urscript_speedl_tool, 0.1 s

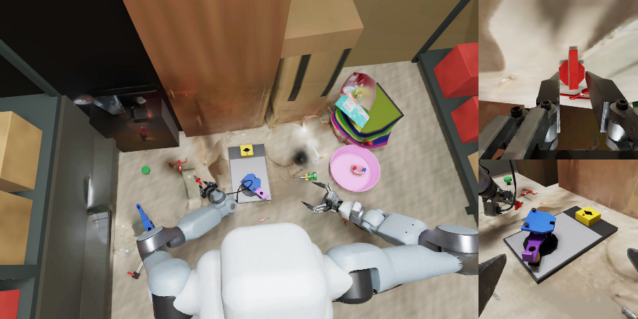R 281 1260 297, -79 36 50, 53 -1 85, 101. L -215 1457 387, -46 71 53, -75 0 -66, 23. Camera 1493, -1 94 34, 100 1 0

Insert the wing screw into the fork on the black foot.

speedl(in_tool([0.000, 0.000, 0.000, 0.00, 0.00, 0.00]), a=5) # right
rq_move(2) # right
speedl(in_tool([0.001, 0.005, 0.018, 0.00, 0.00, 0.00]), a=5) # left
rq_move(196) # left
